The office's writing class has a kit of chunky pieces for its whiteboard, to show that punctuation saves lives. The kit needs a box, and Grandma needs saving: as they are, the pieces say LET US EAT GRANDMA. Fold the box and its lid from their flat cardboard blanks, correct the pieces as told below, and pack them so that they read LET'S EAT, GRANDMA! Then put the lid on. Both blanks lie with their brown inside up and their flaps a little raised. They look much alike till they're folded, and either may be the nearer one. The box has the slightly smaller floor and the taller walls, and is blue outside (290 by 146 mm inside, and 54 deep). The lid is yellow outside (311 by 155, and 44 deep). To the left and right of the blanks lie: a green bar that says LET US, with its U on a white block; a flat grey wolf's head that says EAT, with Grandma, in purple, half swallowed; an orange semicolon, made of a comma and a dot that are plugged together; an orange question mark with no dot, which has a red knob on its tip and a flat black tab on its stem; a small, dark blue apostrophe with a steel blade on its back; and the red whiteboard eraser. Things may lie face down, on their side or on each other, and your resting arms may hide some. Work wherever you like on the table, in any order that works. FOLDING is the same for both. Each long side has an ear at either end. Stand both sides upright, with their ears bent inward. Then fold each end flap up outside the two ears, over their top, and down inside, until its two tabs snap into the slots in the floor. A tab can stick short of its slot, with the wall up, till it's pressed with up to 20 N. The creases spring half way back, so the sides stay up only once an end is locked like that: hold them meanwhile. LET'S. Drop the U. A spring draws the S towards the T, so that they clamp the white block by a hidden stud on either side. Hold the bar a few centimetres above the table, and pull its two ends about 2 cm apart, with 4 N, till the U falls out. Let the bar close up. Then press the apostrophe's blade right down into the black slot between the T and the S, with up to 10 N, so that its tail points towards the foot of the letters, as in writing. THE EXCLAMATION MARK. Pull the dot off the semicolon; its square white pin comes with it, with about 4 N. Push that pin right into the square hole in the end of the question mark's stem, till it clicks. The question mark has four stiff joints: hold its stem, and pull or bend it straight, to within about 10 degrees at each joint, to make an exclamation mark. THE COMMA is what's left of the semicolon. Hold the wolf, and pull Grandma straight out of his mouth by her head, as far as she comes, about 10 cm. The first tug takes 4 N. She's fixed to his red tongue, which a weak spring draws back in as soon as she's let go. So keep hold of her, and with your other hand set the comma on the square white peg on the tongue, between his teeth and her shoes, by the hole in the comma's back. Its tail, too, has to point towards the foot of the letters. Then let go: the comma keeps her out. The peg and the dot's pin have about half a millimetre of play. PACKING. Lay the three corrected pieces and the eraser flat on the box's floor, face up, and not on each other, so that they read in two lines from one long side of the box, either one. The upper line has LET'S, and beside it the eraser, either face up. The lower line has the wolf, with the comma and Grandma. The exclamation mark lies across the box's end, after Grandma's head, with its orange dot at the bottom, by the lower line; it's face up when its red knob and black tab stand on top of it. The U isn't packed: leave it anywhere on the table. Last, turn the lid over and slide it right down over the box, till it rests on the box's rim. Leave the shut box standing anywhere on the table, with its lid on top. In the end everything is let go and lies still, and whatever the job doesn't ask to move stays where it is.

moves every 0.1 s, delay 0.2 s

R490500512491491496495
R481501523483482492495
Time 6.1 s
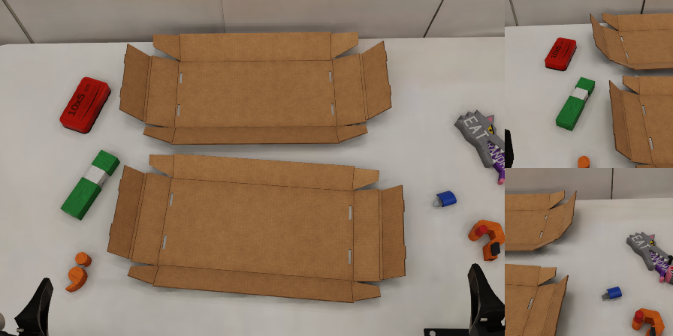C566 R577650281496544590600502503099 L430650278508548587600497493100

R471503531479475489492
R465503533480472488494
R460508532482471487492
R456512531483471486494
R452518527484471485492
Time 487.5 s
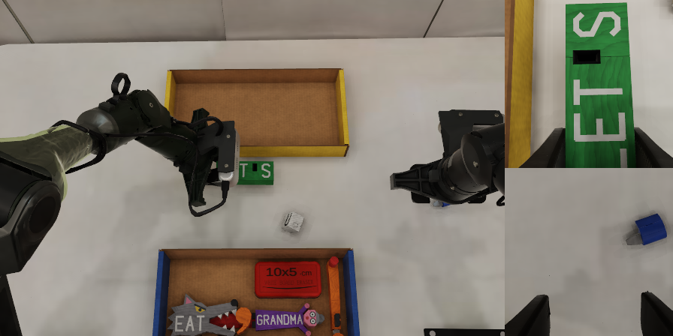C566 R569688318502599517600499497049 L490707335549587500500501400035

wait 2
L501506500
L501511500
L500513500
L499512501
L499511501
L498509500
L498510499
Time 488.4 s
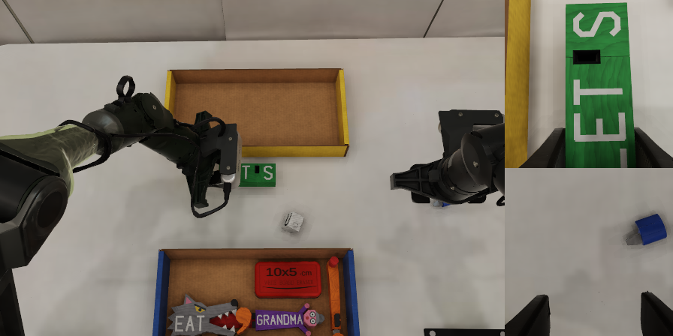C566 R569688318502599517600499497049 L491710335550587500499500400035

L498511499
L498511499
L498508499
L497505499
L497504498
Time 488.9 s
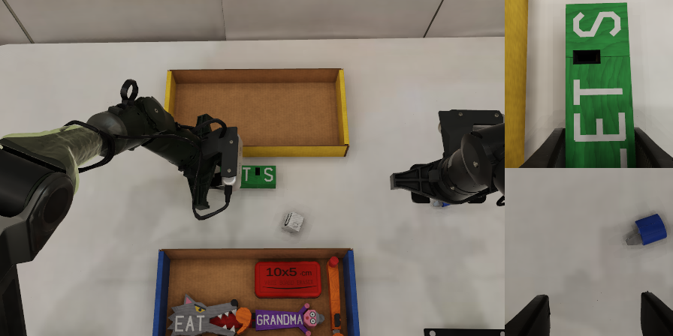C566 R569688318502599517600499497049 L491713335550587500499500400035

L497504498
L497504498
L498503499
L498503499
L498502499
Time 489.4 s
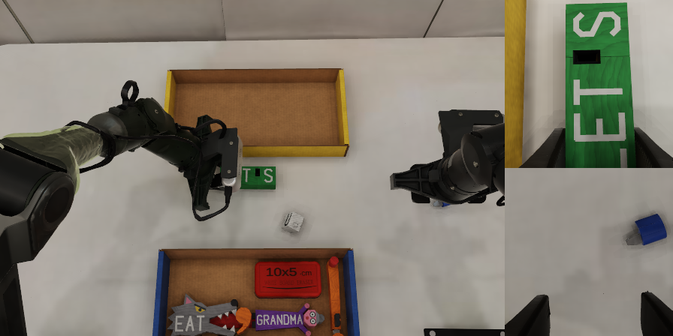C566 R569688318502599517600499497049 L491713335550587500500500400035

L498502499
L498502499
L498502499
L498502499
L499502499
L499501500
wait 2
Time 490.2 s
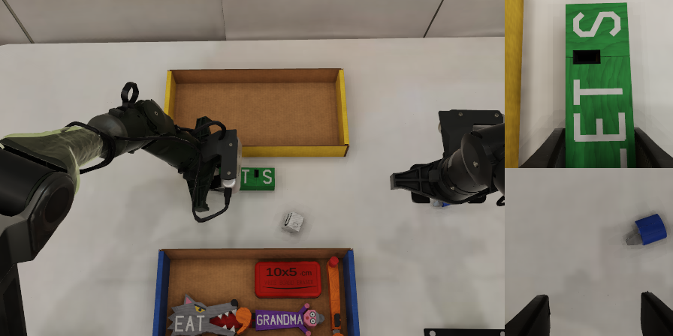C566 R569688318502599517600499497049 L491714335549587500500500400035

L500500500501500500514
L500500500501500500514
L500499500500500499512
hold
L499498500
L499498500
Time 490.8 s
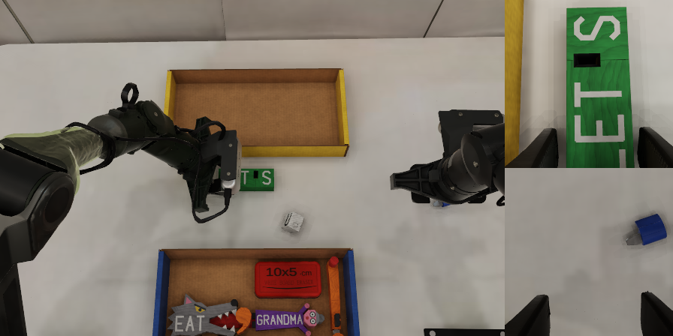C566 R569688318502599517600499497049 L491714335550587501500501400047

L493477499
L488456499
L489461499
L492476499
L496491500
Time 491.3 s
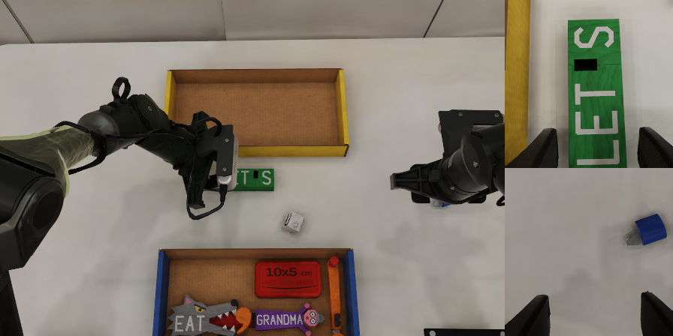C566 R569688318502599517600499497049 L489705335550586501499501400047

L498495500
L499495501
L499495501
L499495501
L499495501
L499495501
L499496501
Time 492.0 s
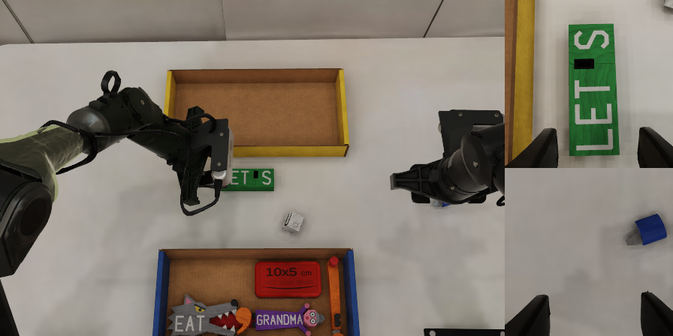C566 R569688318502599517600499497049 L488704334550587500499500400047

L499497502
L499498502
L499498501
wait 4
R502503501499487498500 L484495497495488505500
R503506502497474496500 L469490494490477509500
R505509503496464494496 L457488490487467511500
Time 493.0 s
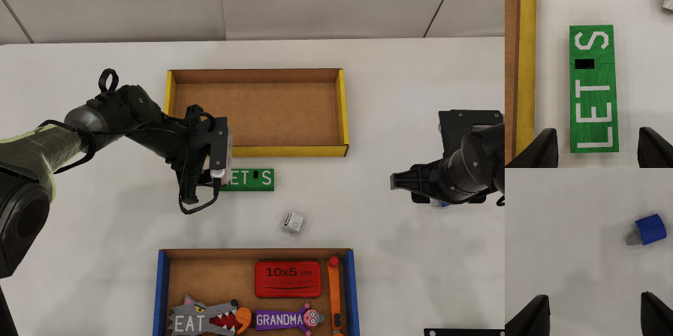C566 R570688318502599517600497504049 L486702335548588501505498400047

R504512505495461494500 L452489488486464512500
R504511507495461495495 L451490486487462511500
R504510508495461496500 L452491486489462511500
R504509509496461497500 L452492485490461510500
R504509509496460497500 L453492485492461510500
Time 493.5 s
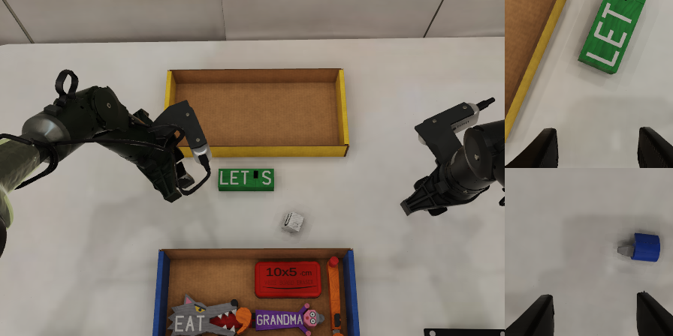C566 R573692318503600510582492557043 L467695331532595507554488417047

R504510509496460498494 L453492484493461510500
R505510509497460498494 L453492484495461509500
R505511509497461499495 L454493484496460509500
R505510510497461499500 L454493484498460508500
R505511510497461500500 L455493483500460508500
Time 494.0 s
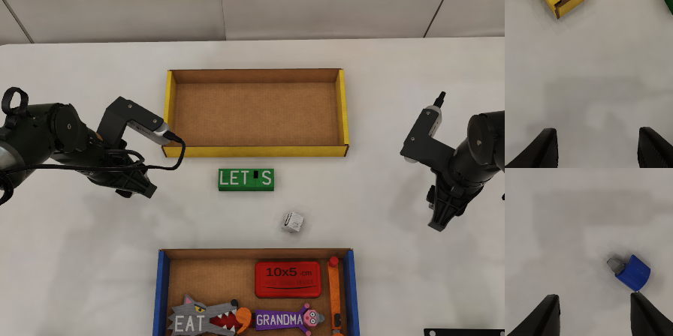C566 R576697319502600504537495593037 L448690325513598513591493460047

R505511509497460500500 L455493483502460507500
R506511509497460500494 L470496488501474505500
R506512509498460501494 L484500494500487503500
R503508507499474501500 L495502497500497501500
R500504506500487502500 L499503498
